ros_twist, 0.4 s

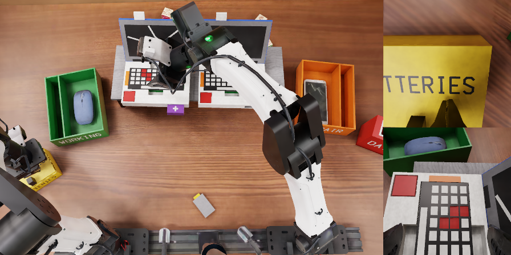R 422 132 157, 6 73 -68, 100 -5 4, 73. L 193 451 62, -1 3 -100, 54 -84 -3, 0. Camera 24 27 902, 31 1 -95, -2 -100 -2

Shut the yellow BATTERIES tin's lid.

right_twist: {linear: {x: 0.000, y: 0.000, z: 0.000}, angular: {x: 0.00, y: 0.00, z: 0.00}}
right_gripper: {position: 0.073}
left_twist: {linear: {x: -0.007, y: -0.005, z: -0.027}, angular: {x: 0.04, y: -0.05, z: -0.01}}
left_gripper: {position: 0.000}
